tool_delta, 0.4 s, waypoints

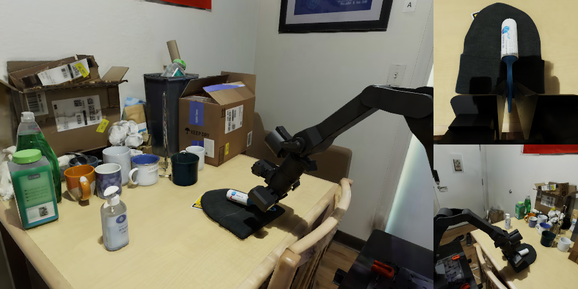R 151 405 676, -34 89 30, 66 0 75, 8. Camera 454, 1 32 95, 100 -4 0

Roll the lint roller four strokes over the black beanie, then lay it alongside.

R500559498500497500493
